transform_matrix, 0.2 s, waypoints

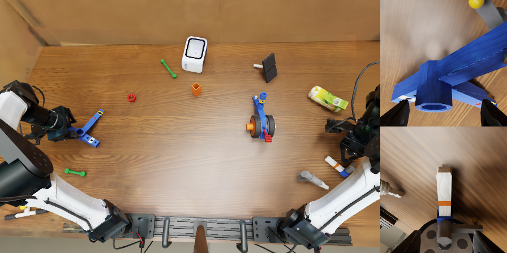R 223 -470 64, -50 5 -87, 58 -73 -37, 46. L 306 459 79, 11 -10 -99, 93 35 6, 58. Camera 42 6 748, 38 5 -92, 2 -100 -5
right matrix: 0.650 0.576 -0.496 0.223 0.682 -0.730 0.047 -0.470 -0.335 -0.369 -0.867 0.064; gripper: 0.046
left matrix: -0.340 0.934 0.106 0.306 0.931 0.351 -0.101 0.459 -0.132 0.065 -0.989 0.079; gripper: 0.058

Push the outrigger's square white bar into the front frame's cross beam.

right gripper: 0.047
left matrix: -0.342 0.935 0.091 0.300 0.930 0.351 -0.108 0.452 -0.133 0.047 -0.990 0.069
